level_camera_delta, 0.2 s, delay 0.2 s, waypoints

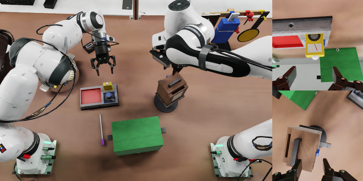R 171 789 474, 8 99 -10, -72 13 68, 48. L -171 957 544, 15 51 -85, 99 -6 14, 76. Camera 1105, 1 91 42, 100 -1 0

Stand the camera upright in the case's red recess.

R511497492500528505499 L498499505499502504501
